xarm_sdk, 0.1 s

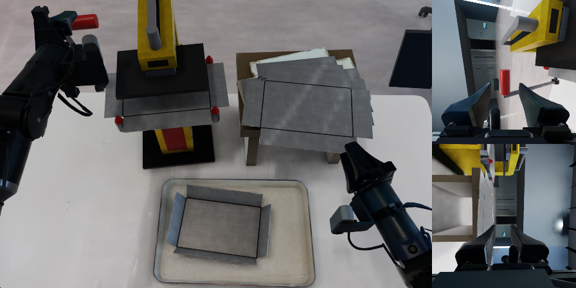R 315 -213 276, 93 38 -1, 1 -1 100, 28. L 458 272 429, 96 -5 -26, -26 -2 -96, 54. Camera -3 2 878, 49 4 -87, 3 -100 -3
right.set_servo_cartesian([315.3, -213.4, 276.3, 90.6, -0.7, 112.0])
right.set_gripper_position(235)
left.set_servo_cartesian([457.7, 272.1, 428.5, -105.1, -2.0, -92.4])
left.set_gripper_position(459)

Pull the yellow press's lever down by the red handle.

right.set_gripper_position(237)
left.set_servo_cartesian([478.5, 271.3, 422.6, -105.1, -1.9, -92.5])
left.set_gripper_position(468)
